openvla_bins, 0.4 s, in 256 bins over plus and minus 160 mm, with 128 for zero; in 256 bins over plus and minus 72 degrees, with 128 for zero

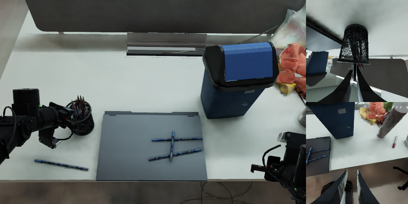R 330 162 699, 11 -11 99, 98 16 -9, 24. L -268 32 865, 38 -12 92, -87 -37 31, 7. Camera 856, 3 -57 -82

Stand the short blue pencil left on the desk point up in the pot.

128 128 128 128 128 128 71 128 128 128 128 129 128 53
